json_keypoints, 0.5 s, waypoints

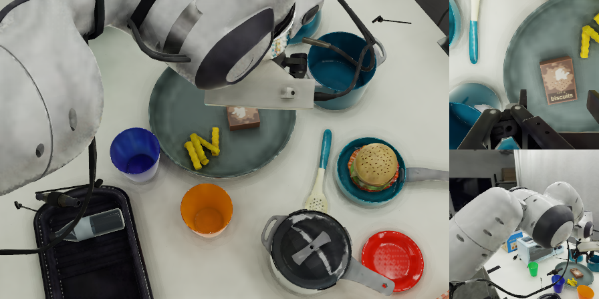R 750 49 123, 6 2 -100, -80 59 -4, 67. Camera 485 -282 918, 20 32 -93, 85 -53 0
{"arm": {"points": [742.4, 47.1, 243.3, 784.7, 23.4, 125.1, 714.4, 75.4, 121.9]}}

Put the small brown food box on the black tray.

{"arm": {"points": [740.6, 74.8, 216.3, 780.5, 55.7, 96.5, 702.7, 96.1, 96.2]}}
